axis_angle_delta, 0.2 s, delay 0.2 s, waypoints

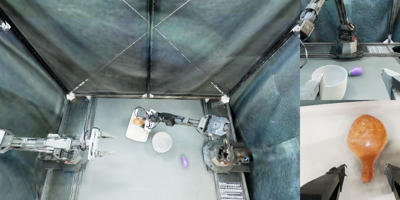R 211 35 34, 11 56 -82, 96 -27 -5, 41. L 7 170 293, 0 -100 2, -100 0 6, 66. Camera -167 13 1142, 45 -2 -89, 1 -100 3

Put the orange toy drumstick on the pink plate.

right position: 0.3 -0.9 -1.0; rotation: -0.95 0.23 0.23 1.4; gripper: 6.6
left position: 0.0 0.0 0.0
